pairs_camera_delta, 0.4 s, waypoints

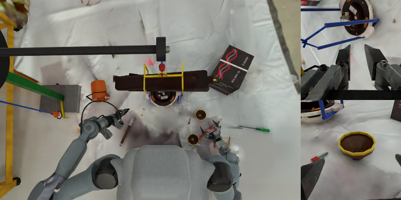R 407 171 1490, -38 -74 55, 90 -45 2, 101. L -142 66 1289, 60 -32 73, -48 59 65, 20. Camera 1591, -6 -19 -98

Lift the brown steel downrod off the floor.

R: position x=+0 y=+0 z=+0 rotation rx=+0.0 ry=+0.1 rz=+0.0 | L: position x=+6 y=+59 z=+74 rotation rx=-0.1 ry=-8.5 rz=+23.0 grip=+6
